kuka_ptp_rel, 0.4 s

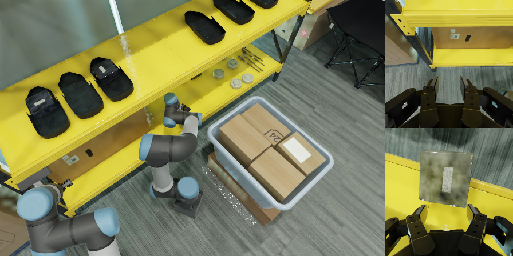R joints -252 -85 121 -138 -99 119, 239 -698 89, -10 -23 -97, 21 95 -24, 63. L joints -232 -108 66 -76 -79 -20, 370 72 618, 43 -24 -87, -49 -87 0, 35. Camera -183 142 1503, 19 -48 -86, -93 -38 0

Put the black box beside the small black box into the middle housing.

R: PTP_REL {A1 4.03, A2 0.72, A3 16.46, A4 -35.38, A5 -10.80, A6 -6.11}
R: GRIP(84.9)
L: GRIP(35.3)
